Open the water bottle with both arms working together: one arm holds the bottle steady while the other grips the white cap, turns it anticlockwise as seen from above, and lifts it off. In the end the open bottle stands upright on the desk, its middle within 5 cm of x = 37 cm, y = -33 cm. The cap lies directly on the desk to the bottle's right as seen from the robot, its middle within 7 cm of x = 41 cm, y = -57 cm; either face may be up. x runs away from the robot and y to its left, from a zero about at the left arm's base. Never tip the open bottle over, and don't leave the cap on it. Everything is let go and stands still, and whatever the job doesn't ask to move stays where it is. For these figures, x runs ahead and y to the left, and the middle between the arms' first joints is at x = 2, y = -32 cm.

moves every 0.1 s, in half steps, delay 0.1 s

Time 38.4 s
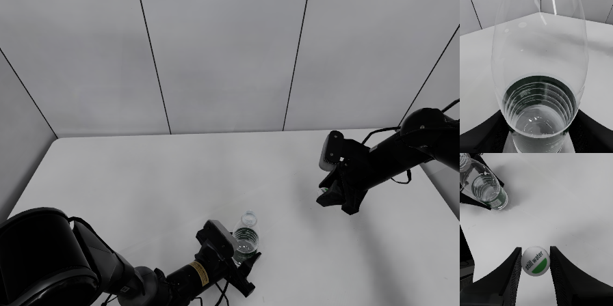C547 R547615334457588518540501592030 L508645319567541562568500427059

R565628555501558501500 L486478570507484493500
R549626544501556501500 L488492560506486495500
R533614532503542500500 L493504545506492495500
R525604523503528500500 L497506535506496495500
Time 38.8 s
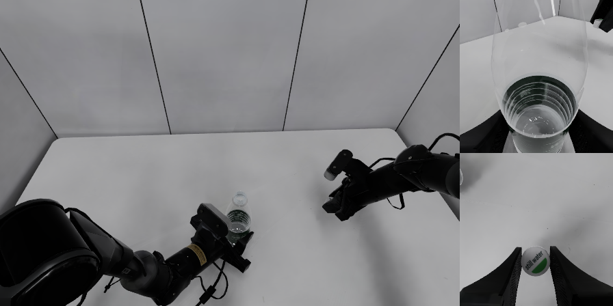C547 R557636341464589529565502576030 L504645330561540568574500433059

R516586515503514500500 L503500524506498495500
R511574509503506500500 L505502514507500496500
R507556504 L504502507
R504544502 L503502506
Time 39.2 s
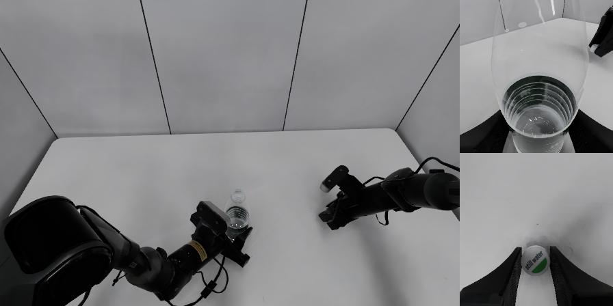C547 R559651344466588533571502570030 L504646333561537570575500434059

R504526499 L503502503
R504514499
R503508497
R503506497
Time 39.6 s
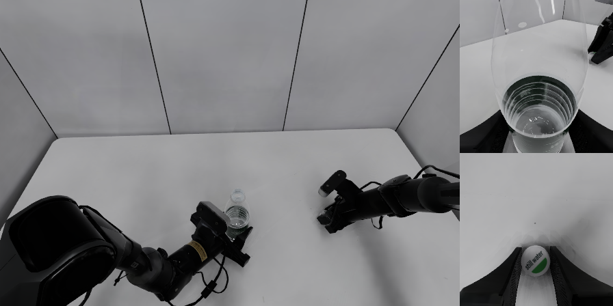C547 R560654344466588534571501570030 L504646333561536570575500434059

R503506497
R502506496
R502506496
R502504496
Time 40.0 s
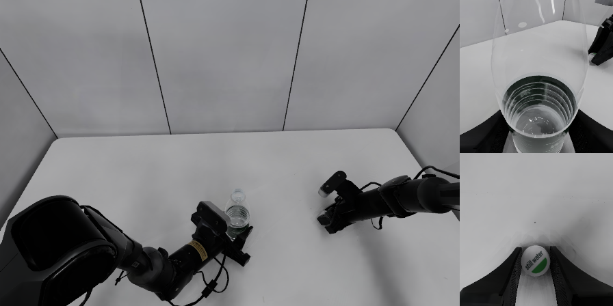C547 R560655344466588534572501570030 L504646334561535570575500434059

R501502499
hold
hold
hold
R500500500500502500526 L500502500499500501540
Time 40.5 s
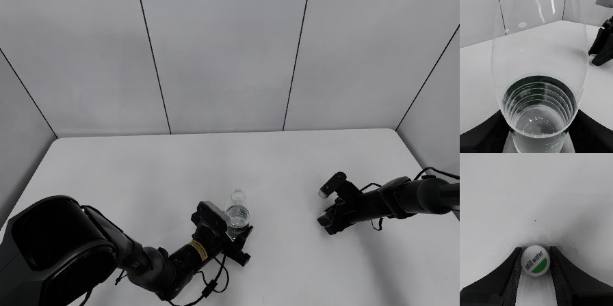C547 R560655344466588534572501569030 L505646334562535570575500434059

R500498500500502500526 L500502500499500501540
R500498500500500500515 L500500500500500500527
L500498500500500500508
hold
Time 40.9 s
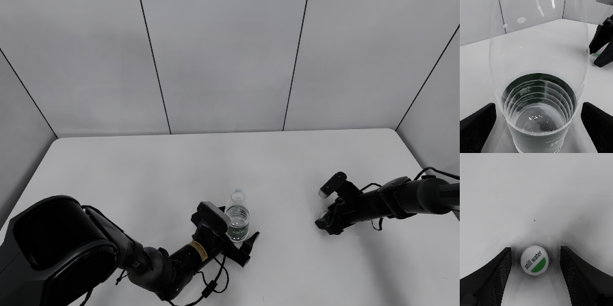C547 R560655344467588534572501569055 L504647333561536570575500434098

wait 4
R507478493 L489490488
R516456485 L478484477
R526424473 L460470458
R530404461 L450458446
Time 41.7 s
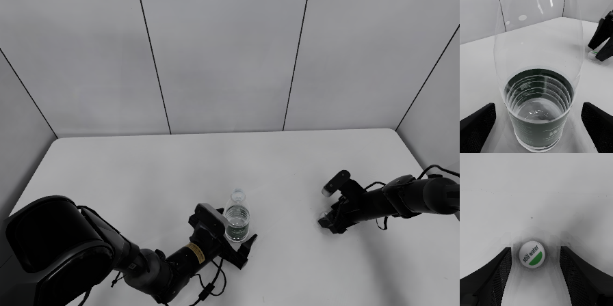C547 R562651343468588535573500568055 L502647331561538570575500434098

R527408458 L448450442
R523422460 L451446445
R512454472 L459450453
R503478483 L465454462
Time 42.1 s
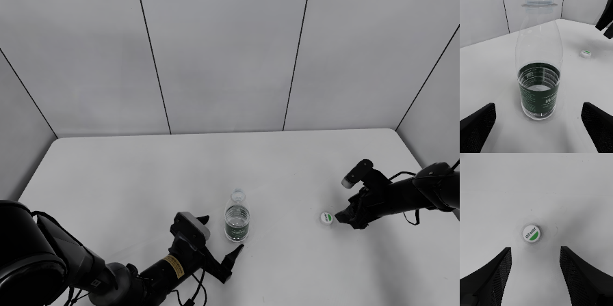C547 R567637338468588535573499569055 L494640322561538570575500434098

R499490490 L478468477
R497492494 L489482488
R497492497 L495492494
R497494497 L496496496
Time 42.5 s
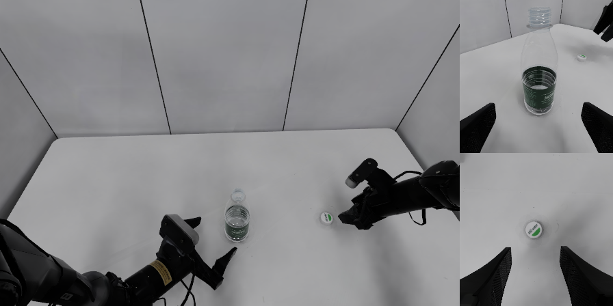C547 R567636337467588534572500569055 L490635319561536570575500434098

L496496496
L496496496
L497498497
hold
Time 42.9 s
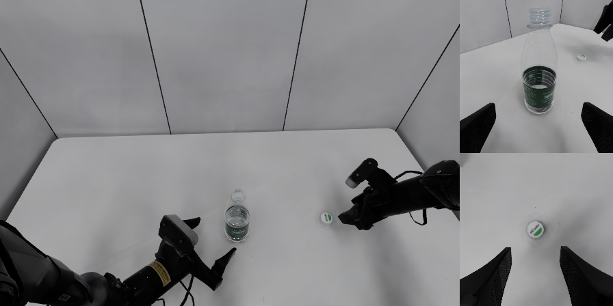C547 R567635337467588534572501569055 L490635318561536570575500434098

hold
hold
hold
hold
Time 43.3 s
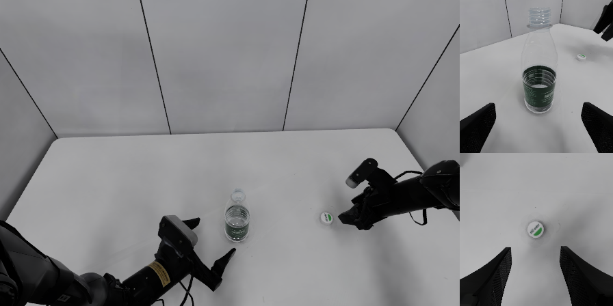C547 R567635336466588534572501569055 L490635318561536570575500434098

hold
hold
hold
hold
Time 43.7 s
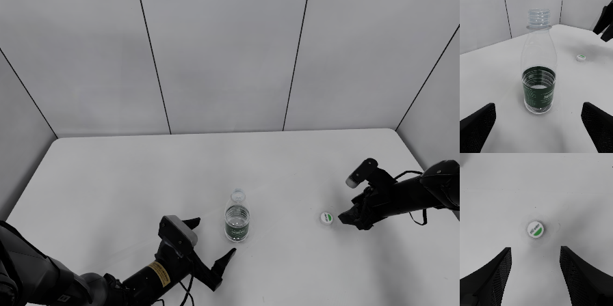C547 R567635336466588534572501569055 L490635318561536570575500434098

hold
hold
hold
hold
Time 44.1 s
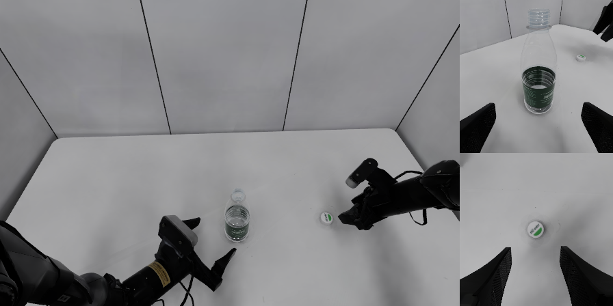C547 R567635336467588534572501569055 L490635318561536570575500434098

done
